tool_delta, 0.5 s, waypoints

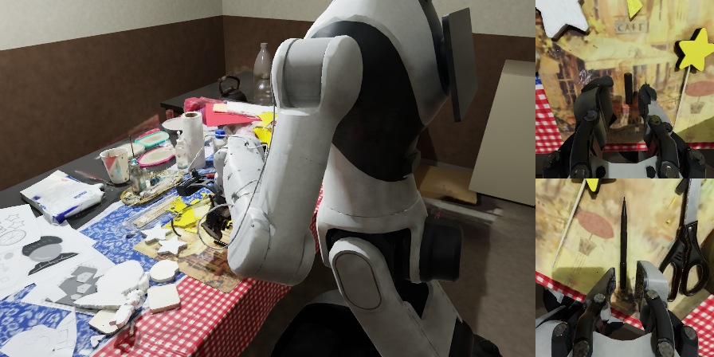R -6 612 957, -34 94 0, 1 1 100, 23. L -134 608 825, -29 94 19, 53 0 84, 27. Camera 659, 0 48 88, 100 0 0

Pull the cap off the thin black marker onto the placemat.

R515514458502519494501 L521489461498518506501
